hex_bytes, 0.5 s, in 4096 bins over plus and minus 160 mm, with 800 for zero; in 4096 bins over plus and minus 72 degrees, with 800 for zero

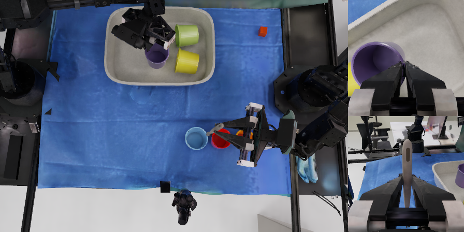R 112 651 108, -98 2 20, 20 -1 98, 10. L -79 760 380, -14 96 -26, -86 1 51, 1. Camera 896, 0 98 21, 100 0 0

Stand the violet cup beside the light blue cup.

800800800800800800FFFC0437C8AB8C67384B3FFF
